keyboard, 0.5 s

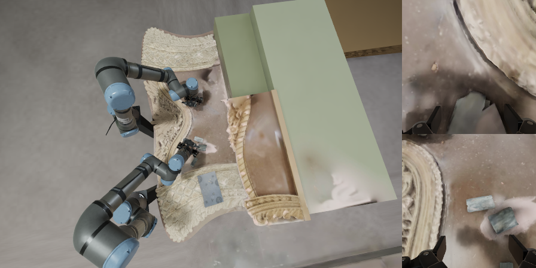R -65 1095 120, 20 90 38, 89 0 -46, 87. L -51 1197 491, 0 100 0, -97 0 23, 87. Camera 1191, 1 98 19, 100 -1 0

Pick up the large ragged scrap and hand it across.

L> f5
